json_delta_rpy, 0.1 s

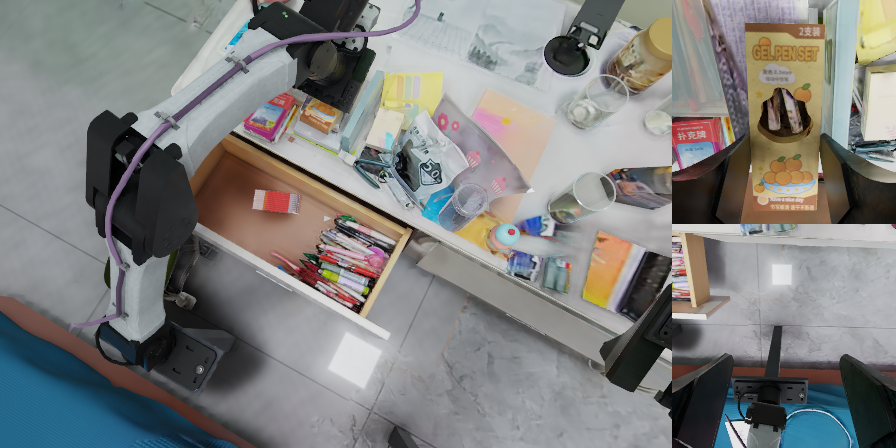R 275 -302 568, 45 2 -89, 2 -100 -1, 87. L 503 193 366, 46 -1 -89, -3 -100 0, 55. Camera 153 -3 1028, 22 12 -97, 47 -88 0

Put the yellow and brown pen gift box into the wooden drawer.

{"left": {"position": {"x": -12.6, "y": -0.9, "z": 1.9}, "rotation": {"roll": 0.0, "pitch": -0.3, "yaw": 0.0}, "grip": 0.50}}
